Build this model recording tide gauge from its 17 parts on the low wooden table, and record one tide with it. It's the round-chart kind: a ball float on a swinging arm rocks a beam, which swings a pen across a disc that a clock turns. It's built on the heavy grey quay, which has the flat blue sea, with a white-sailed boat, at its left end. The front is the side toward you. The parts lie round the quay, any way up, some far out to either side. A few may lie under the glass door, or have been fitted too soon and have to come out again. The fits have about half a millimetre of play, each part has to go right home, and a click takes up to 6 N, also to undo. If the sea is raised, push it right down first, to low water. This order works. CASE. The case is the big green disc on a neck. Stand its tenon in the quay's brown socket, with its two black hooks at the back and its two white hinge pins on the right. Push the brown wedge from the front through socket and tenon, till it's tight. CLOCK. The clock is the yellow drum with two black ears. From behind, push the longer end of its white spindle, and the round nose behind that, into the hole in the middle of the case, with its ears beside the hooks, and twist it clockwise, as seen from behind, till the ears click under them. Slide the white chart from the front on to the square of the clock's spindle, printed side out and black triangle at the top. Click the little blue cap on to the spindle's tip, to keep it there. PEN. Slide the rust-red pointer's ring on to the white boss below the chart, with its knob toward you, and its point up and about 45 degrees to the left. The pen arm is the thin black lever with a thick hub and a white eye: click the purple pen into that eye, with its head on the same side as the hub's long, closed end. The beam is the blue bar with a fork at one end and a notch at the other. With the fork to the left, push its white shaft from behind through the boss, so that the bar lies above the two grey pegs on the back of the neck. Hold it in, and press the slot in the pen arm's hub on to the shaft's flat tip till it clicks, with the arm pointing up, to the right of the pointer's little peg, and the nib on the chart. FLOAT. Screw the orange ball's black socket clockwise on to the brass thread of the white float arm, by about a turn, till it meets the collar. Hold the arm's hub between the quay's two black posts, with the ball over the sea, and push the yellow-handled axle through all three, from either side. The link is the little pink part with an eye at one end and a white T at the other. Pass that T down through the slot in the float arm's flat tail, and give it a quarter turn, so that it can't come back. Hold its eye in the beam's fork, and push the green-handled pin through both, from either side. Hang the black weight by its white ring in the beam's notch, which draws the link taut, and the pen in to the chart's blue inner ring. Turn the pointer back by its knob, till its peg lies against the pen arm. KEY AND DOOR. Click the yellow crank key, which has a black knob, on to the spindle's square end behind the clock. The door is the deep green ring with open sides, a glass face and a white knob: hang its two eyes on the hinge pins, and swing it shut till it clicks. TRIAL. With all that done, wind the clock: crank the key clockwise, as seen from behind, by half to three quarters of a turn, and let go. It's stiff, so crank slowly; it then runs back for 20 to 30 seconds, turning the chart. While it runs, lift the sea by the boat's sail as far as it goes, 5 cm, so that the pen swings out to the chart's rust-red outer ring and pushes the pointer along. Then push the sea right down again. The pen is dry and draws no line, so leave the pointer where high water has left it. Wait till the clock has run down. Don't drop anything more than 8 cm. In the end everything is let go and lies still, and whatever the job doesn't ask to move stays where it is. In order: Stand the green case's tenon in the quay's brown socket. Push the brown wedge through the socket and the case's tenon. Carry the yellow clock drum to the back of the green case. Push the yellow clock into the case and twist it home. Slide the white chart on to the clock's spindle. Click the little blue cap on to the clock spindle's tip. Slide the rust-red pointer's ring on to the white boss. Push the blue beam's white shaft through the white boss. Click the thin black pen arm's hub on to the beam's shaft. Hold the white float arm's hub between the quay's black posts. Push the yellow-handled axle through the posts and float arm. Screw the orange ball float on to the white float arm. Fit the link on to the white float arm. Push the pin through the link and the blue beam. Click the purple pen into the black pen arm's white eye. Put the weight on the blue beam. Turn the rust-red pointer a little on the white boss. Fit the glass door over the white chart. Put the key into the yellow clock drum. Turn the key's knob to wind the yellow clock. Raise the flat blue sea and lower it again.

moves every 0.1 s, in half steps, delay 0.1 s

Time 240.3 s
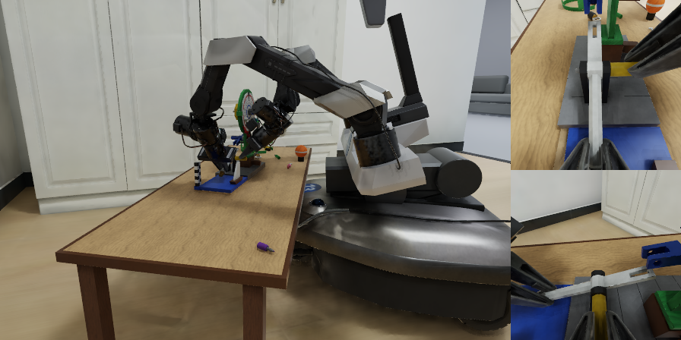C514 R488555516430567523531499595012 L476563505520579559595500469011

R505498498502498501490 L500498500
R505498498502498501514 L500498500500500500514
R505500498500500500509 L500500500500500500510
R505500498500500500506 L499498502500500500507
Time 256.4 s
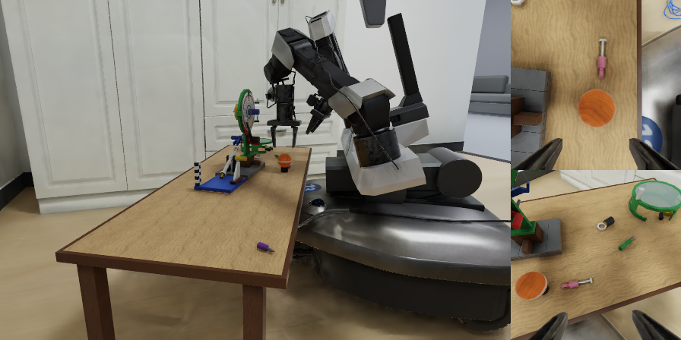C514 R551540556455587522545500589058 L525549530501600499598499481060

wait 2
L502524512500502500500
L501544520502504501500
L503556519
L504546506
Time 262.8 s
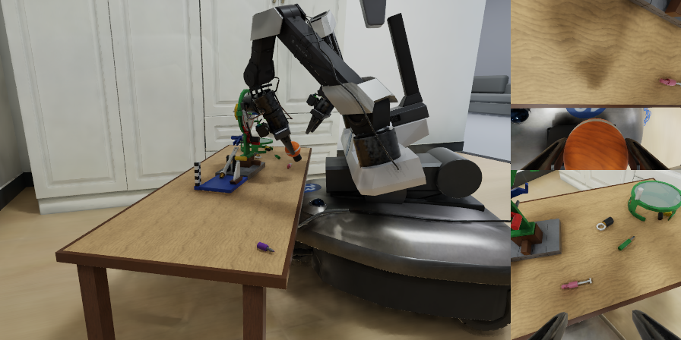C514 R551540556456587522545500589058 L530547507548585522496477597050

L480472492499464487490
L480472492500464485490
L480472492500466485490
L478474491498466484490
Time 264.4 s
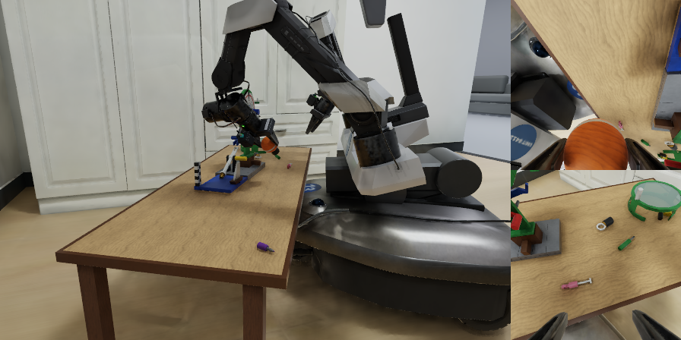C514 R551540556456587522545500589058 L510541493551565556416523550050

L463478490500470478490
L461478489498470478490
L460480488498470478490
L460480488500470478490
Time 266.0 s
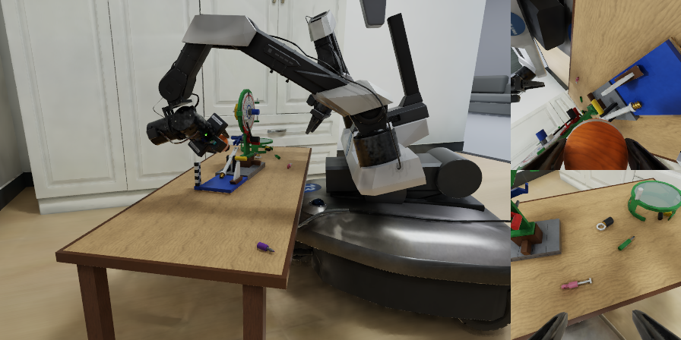C514 R551540556456587522545500589058 L475538480531543585436575485050

L477494508502496494490
L481490510503498497490
L483488510503498499490
L486488509503498499490
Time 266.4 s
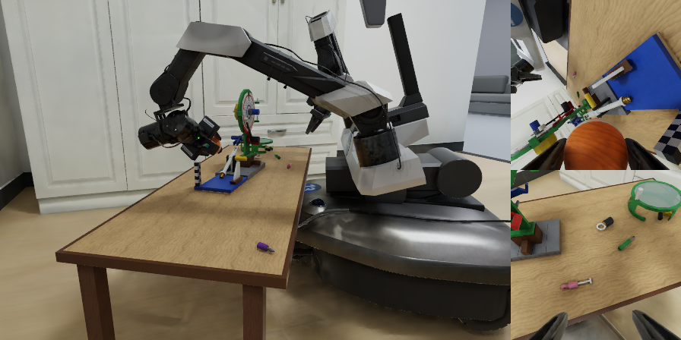C514 R551540556456587522545500589058 L471539480529542586439578482050

L486486509503498499490
L485486511503498497490
L489486511
L496486511
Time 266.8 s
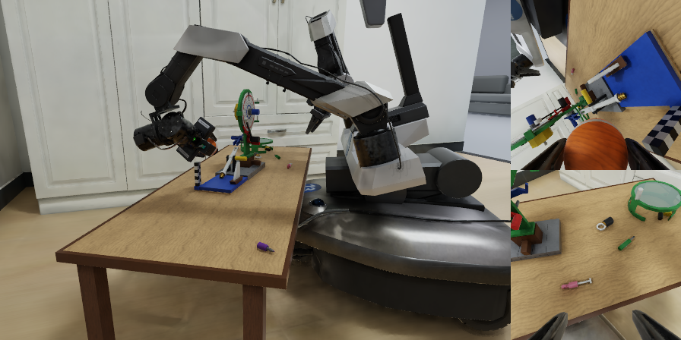C514 R551540556456587522545500589058 L468540479529542586442579481050

L499484513
L499480513
L499480513
L501484509
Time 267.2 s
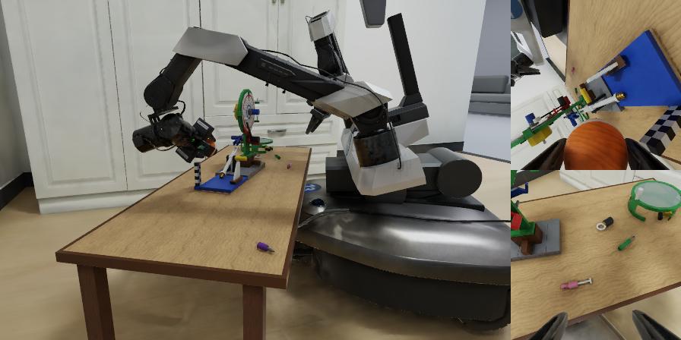C514 R551540556456587522545500589058 L467540479528541587442579481050

L501488509
L501492507
L501496503
hold
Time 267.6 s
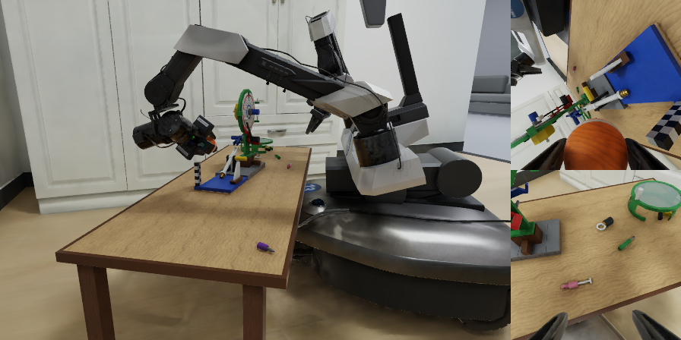C514 R551540556456587522545500589058 L467538480529541587442579482050

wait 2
R493496475505484498500
R486490454509470493500
R476492441510466491493
R473496444512466492493
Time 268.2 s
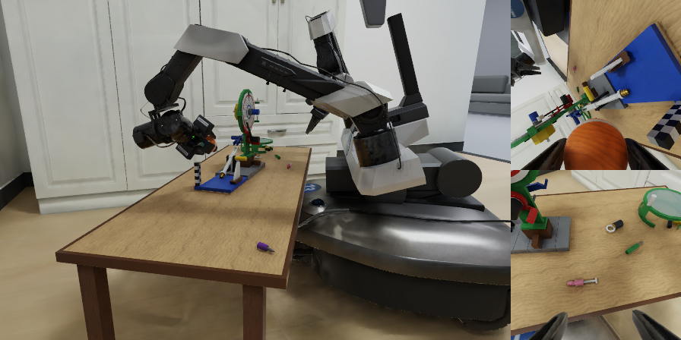C514 R549539552455587521533494594057 L467538480529541587442579482050

R469500449511468494492
R468504451511468494495
R465506452510470496494
R464508451512470496500
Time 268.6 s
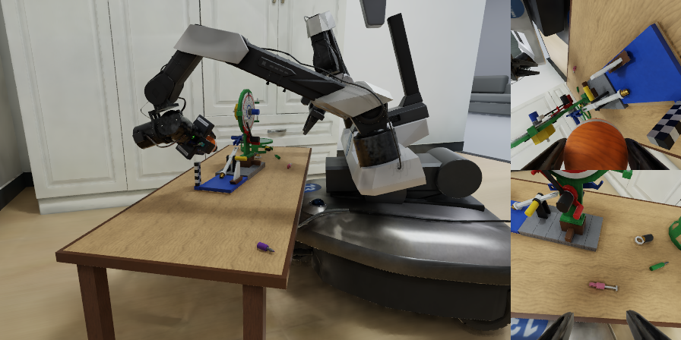C514 R543538542454587517508485599047 L467538480529541587442579482050

R461508452512470496494
R460510454512470496500
R459510458512470496494
R458512460512470498500
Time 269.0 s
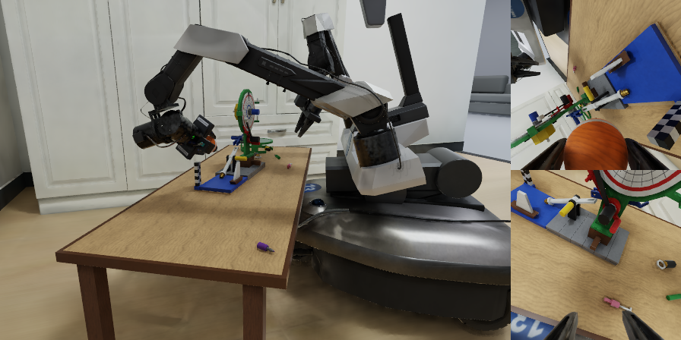C514 R536539533453587514484476596040 L467538480529541587442579482050

R455512461512470498494
R457514463512470498500
R454514464513470499494
R453514466513470499500
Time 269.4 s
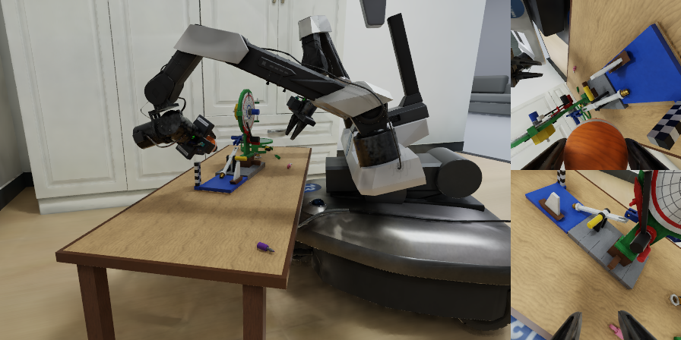C514 R528540526451586511462468587033 L467538480529541587442579482050

R453516466513470499494
R452516470514472501500
R451518472514472501500
R451518472514470501500
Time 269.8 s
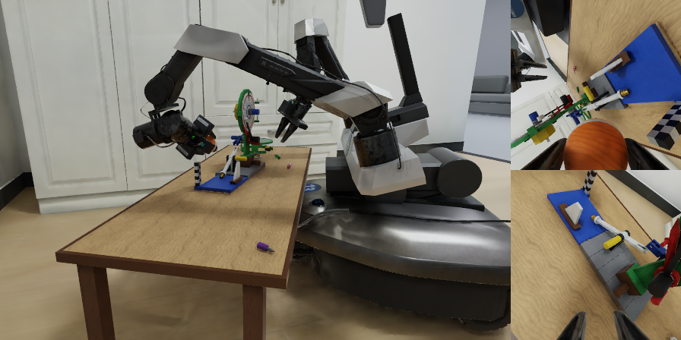C514 R519542520448585508443459572026 L467538480529541587442579482050

R450518474516470502500
R451520478516472502500
R451522478516472502500
R450522480516472502500
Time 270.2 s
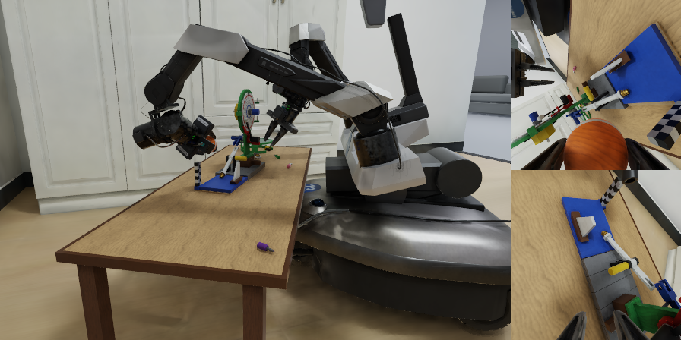C514 R509544514445583506430450551026 L467538480529541587442579482050

R449522482516472502500
R448522486517472505500
R447522487517474505500
R447524487518474503500
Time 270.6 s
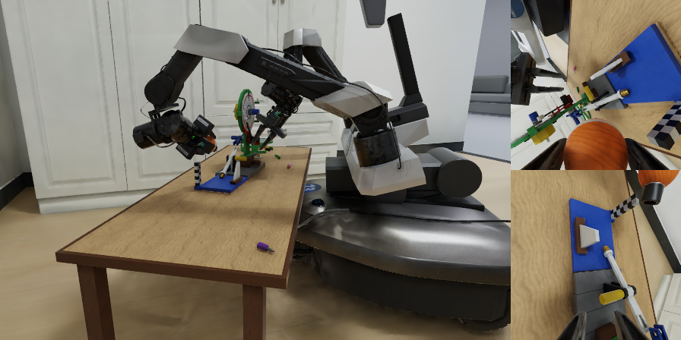C514 R500546511442581504423443528026 L467538480529541587442579482050

R448524490518474503500
R453524494516478504500
R465522497511486504500
R473522498509490504500
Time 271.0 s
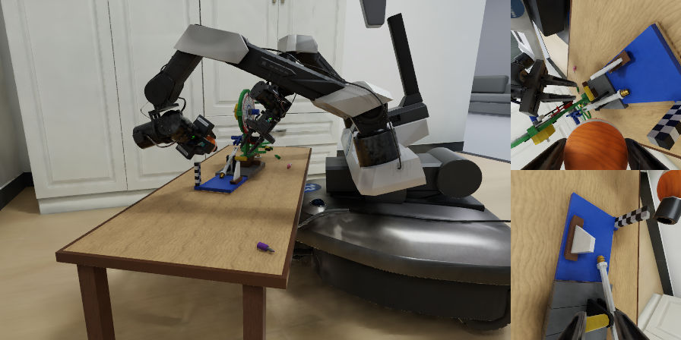C514 R491549509439579503421439507026 L467538480529541587442579482050

R477518497508490501500
R481516499506492500500
R483514500506494502500
R485512500506494502500
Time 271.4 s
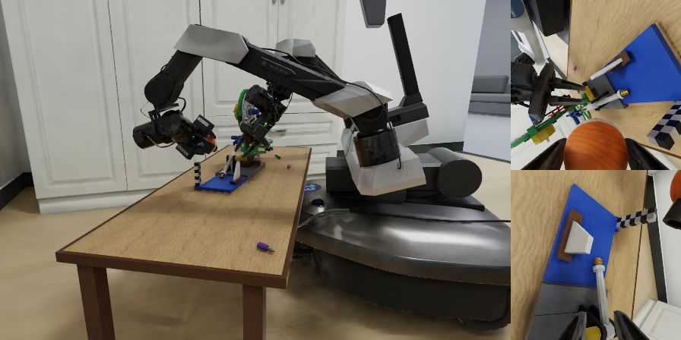C514 R487551508437578503422437498026 L467538480529541587442579482050

R486512499504492501500
R484512498504492501500
R487508499
R494506500
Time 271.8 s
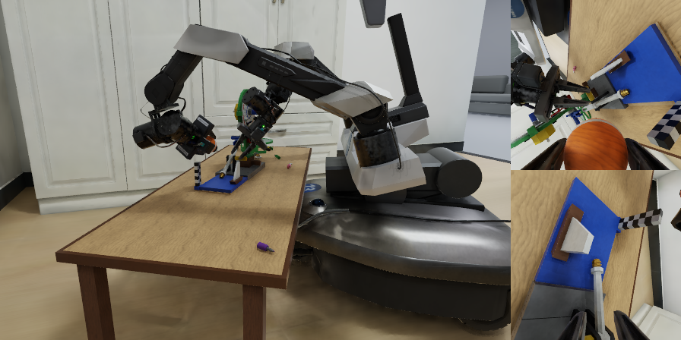C514 R484553508436577502423437492026 L467538480529541587442579482050

R496504499
hold
hold
hold
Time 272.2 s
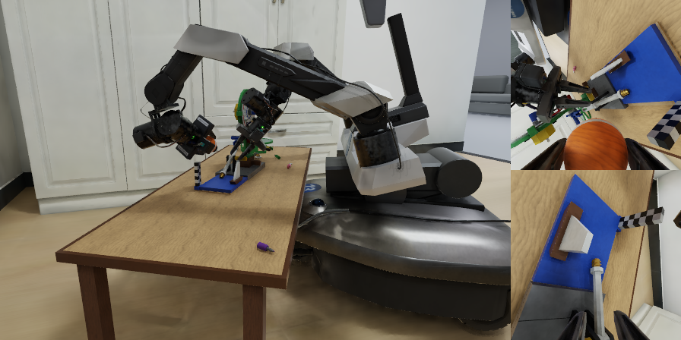C514 R484553508436577502423437492026 L467538480529541587442579482050

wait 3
R486518492504502500500
R475534486506502500500
R476546484507502499500
R491542494508502497500
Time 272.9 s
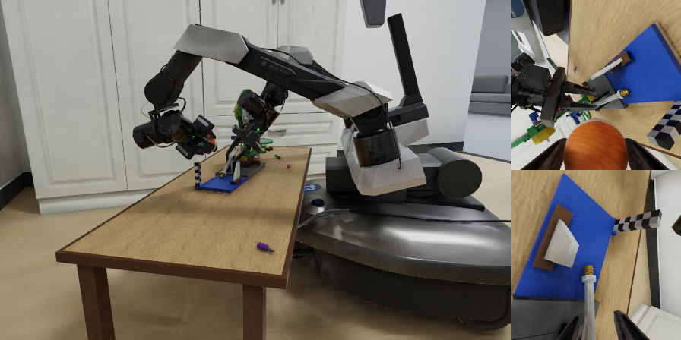C514 R480555506435576503424436493026 L467538480529541587442579482050

R493536497506502496500
R491530496
R486524497
R492524499
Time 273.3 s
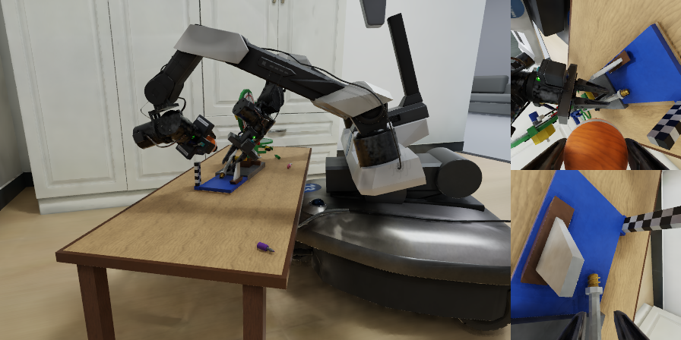C514 R477560504436577506423437492026 L467538480529541587442579482050

R496520500
R496518500
R493516501
R493518501
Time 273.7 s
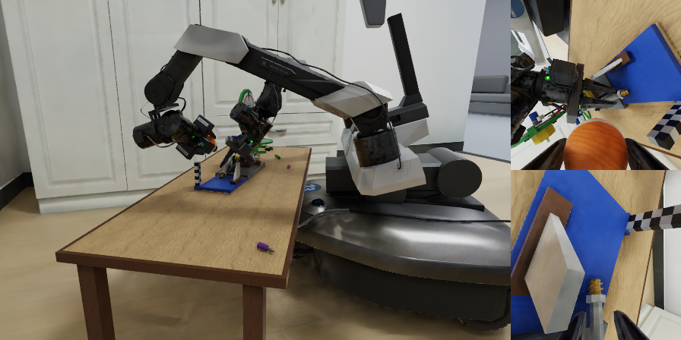C514 R475563504436577506423437492026 L467538480529541587442579482050

R497514503
R501510503503500499474
R502504501503500499474
R502502501502500501487
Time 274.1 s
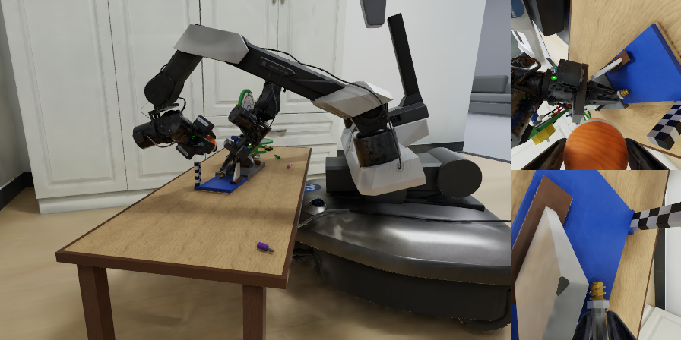C514 R474565504437577507423437491012 L467538480529541587442579482050

R502500501500500500490
R500500500500500500490
R500500500500500500490
hold
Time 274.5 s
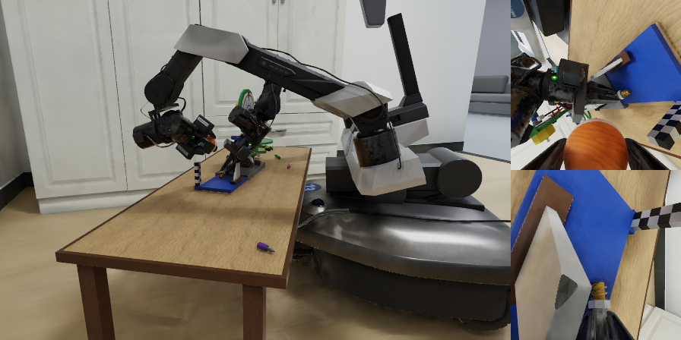C514 R474565504436577507423437491011 L467538480529541587442579482050

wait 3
R497488497487502506490
R495478491474506511490
R497474492470506512490
R496472494470506512490
R495470496470508512490
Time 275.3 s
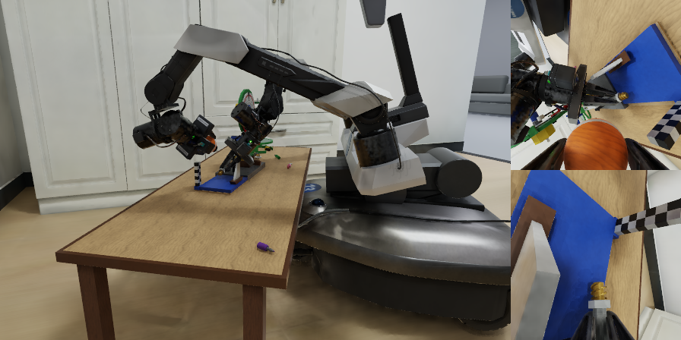C514 R474563503432573497427432503011 L467538480529541587442579482050

R497470497470508512490
R499470497470508512490
R498468499468508511490
R500468500468508511490
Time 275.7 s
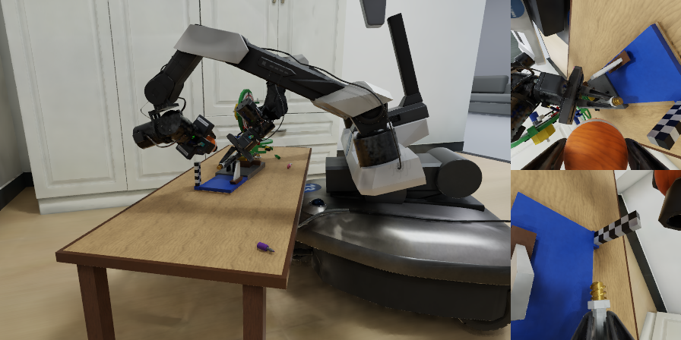C514 R473559502427567485432430520011 L467538480529541587442579482050

R499468502470508512490
R500468504470508512490
R500468504470508510490
R501468507470508510490
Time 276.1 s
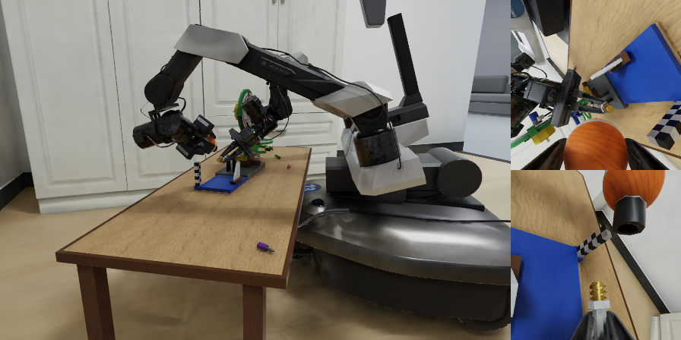C514 R473554502422557475438431538011 L467538480529541587442579482050

R501470507470506510490
R501480507481504505490
R500488504493502501490
R499492502
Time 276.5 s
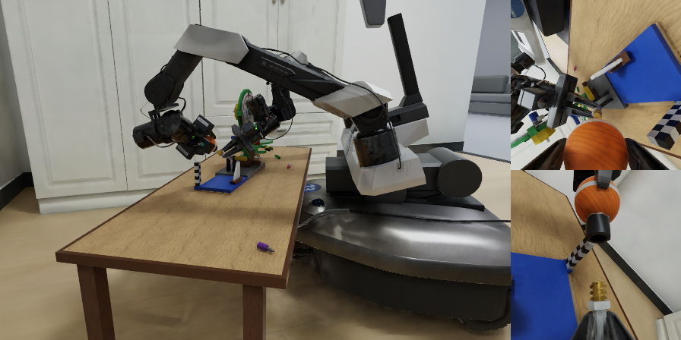C514 R474550503419549469442436550011 L467538480529541587442579482050

R499494502
R499494502
R499494502
R500496500
hold
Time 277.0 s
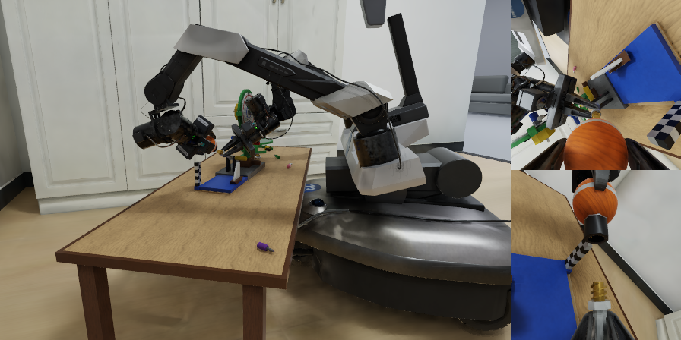C514 R474550503419549469442436550011 L467538480529541587442579482050

hold
L506506513
L507508525
L512508529
L509504525503502503490
L508504518
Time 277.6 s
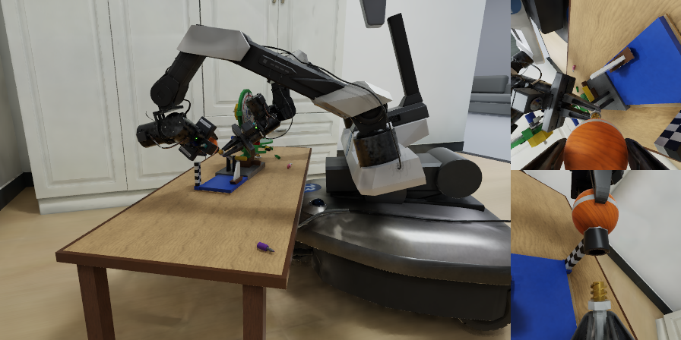C514 R474550503419549469442436551011 L469540484528541587442579482050

L507504516
L507504516
L505506515
L507506516
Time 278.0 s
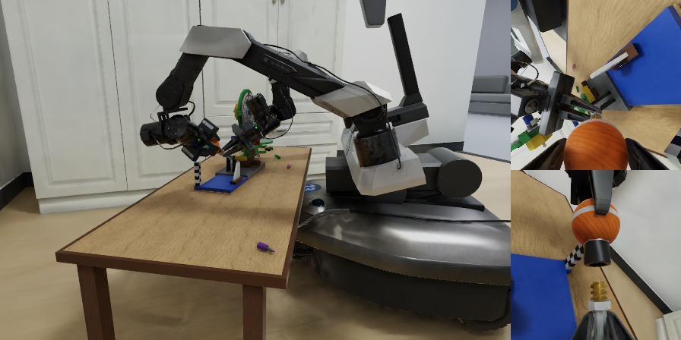C514 R474550503419549470442436551011 L470541487528540587441579483050

L506504513
L503502508
hold
hold
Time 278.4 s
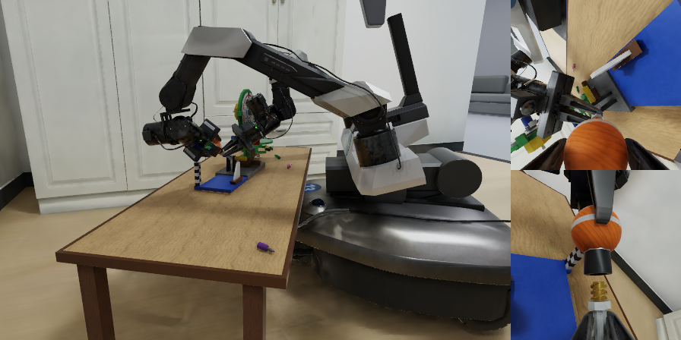C514 R474550503419549470442436551011 L470541488528540587441579483050

hold
L500504504498504499490
L501508507496506499490
L501508507
L504508501
L503504499
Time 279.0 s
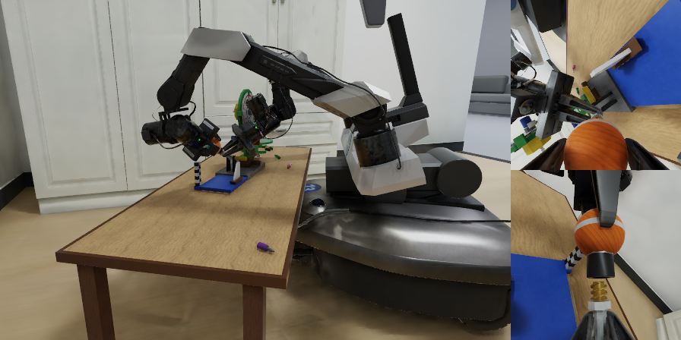C514 R474550503419549470442436551011 L470541489530541586441579483050

hold
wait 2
L498500499500498500490
L496498499502496501490
L497500497
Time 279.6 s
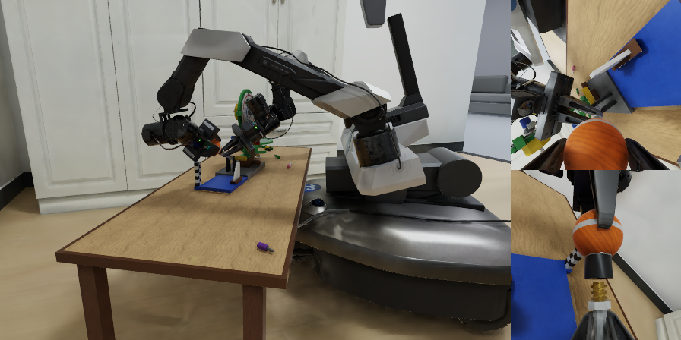C514 R474550503419549470442436551011 L470542489530541586441579483050

L497496497
L496496499
L496496499
L496496499
L496496499
L498496499
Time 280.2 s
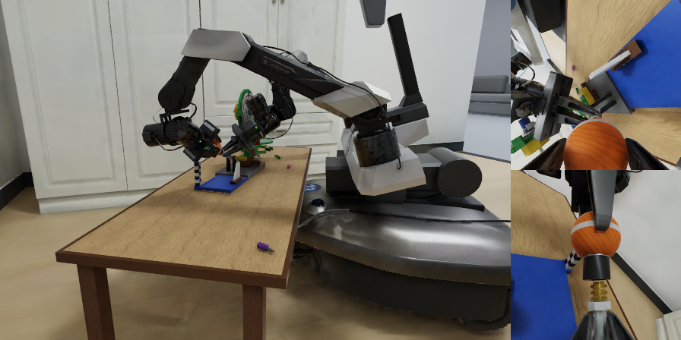C514 R474550503419549470442436551011 L470542489530541586441579483050

hold
hold
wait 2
L502504505
L505504509497500501490
